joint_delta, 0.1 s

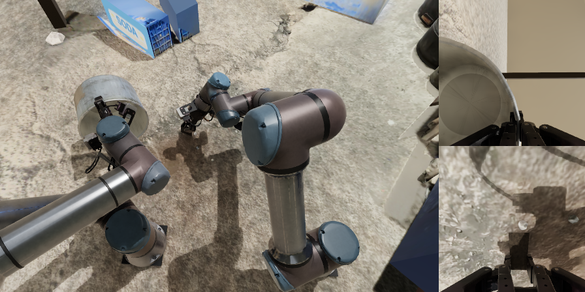R joints 115 -57 100 -141 -60 -68, 482 216 50, -9 52 -85, -99 -11 4, 26. L joints 48 -126 141 -10 14 -94, 400 464 305, 83 55 -2, 2 1 100, 4. Camera -154 32 944, 52 2 -85, 5 -100 1

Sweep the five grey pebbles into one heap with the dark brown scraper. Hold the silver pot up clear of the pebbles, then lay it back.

R480488519504503478474 L500500500500500500496
